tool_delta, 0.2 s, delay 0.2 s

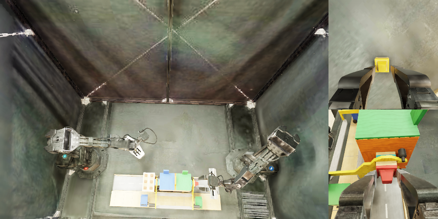R 177 1126 97, -87 49 4, 4 0 100, 30. L -168 1197 301, 15 98 14, 69 0 -73, 28. Camera 1240, 0 90 44, 100 0 0

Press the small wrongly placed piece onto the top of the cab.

R497501500500500501470 L497498514500500499499
